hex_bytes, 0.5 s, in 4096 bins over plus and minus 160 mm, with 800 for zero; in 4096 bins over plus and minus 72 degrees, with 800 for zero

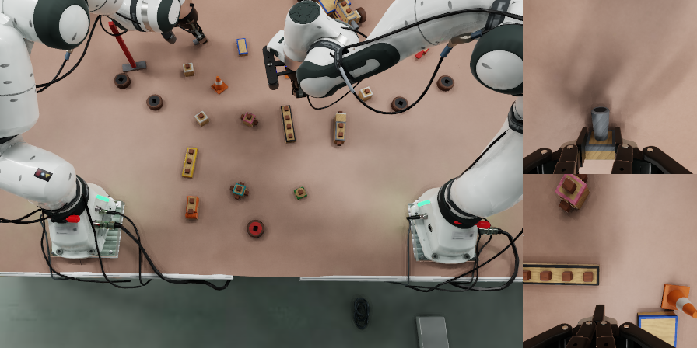R 104 1039 614, 1 100 2, -15 -2 99, 0. L -210 1107 868, 23 96 14, -52 0 85, 32. Camera 1123, 0 95 31, 100 0 0

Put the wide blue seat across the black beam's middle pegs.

6E69587B87FE806805872800800800800800800FF2
